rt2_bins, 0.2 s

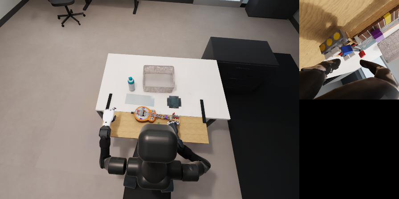R 396 -151 109, 73 -19 -65, 56 72 42, 31, tips -16 93 168, -16 147 178, -33 104 137, -39 104 115, -53 104 115. L 419 341 179, 51 -42 -75, 82 -2 57, 55, tips 41 99 150, 42 175 146, 50 116 106, 63 116 91, 86 113 82. Camera -88 29 1286, 52 3 -86, 8 -100 2

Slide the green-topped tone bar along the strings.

0 131 113 136 150 138 115 112 128 128 128 128 128 128 128 128 128 128 128 128 128 128 128 128 128 128 128 128 128 1 128 128 128 128 128 128 128 128 128 128 128 128 128 128 128
